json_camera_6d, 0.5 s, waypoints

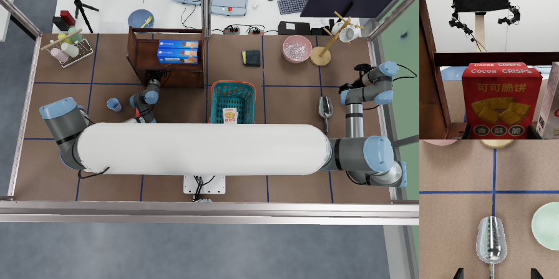R 807 -276 1477, -13 19 97, 99 3 13, 87. L -343 -496 1662, 2 -82 58, 100 3 1, 75. Camera 1611, 1 -22 -98
{"right": {"position": [0.807, -0.276, 1.477], "rotation": [0.002, -0.981, 0.195, 0.991, 0.028, 0.132], "gripper": 0.087}, "left": {"position": [-0.343, -0.496, 1.662], "rotation": [0.022, -0.578, -0.816, 1.000, 0.027, 0.008], "gripper": 0.075}}

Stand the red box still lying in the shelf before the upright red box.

{"right": {"position": [0.807, -0.276, 1.477], "rotation": [0.002, -0.981, 0.195, 0.991, 0.028, 0.132], "gripper": 0.087}, "left": {"position": [-0.344, -0.498, 1.668], "rotation": [0.020, -0.584, -0.811, 1.000, 0.025, 0.007], "gripper": 0.075}}
